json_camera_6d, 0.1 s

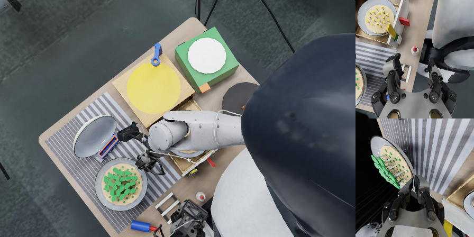R -126 166 1029, -43 53 73, 63 -40 67, 4. L 57 296 961, 40 -43 81, 82 56 -11, 65. Camera 1134, 0 -20 -98
{"right": {"position": [-0.126, 0.166, 1.029], "rotation": [-0.646, -0.745, 0.163, 0.629, -0.399, 0.668], "gripper": 0.004}, "left": {"position": [0.057, 0.296, 0.961], "rotation": [0.403, -0.708, -0.580, 0.822, 0.558, -0.110], "gripper": 0.065}}

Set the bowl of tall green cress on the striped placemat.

{"right": {"position": [-0.135, 0.181, 1.049], "rotation": [-0.651, -0.743, 0.156, 0.622, -0.404, 0.671], "gripper": 0.000}, "left": {"position": [0.057, 0.296, 0.961], "rotation": [0.403, -0.708, -0.580, 0.822, 0.559, -0.110], "gripper": 0.066}}
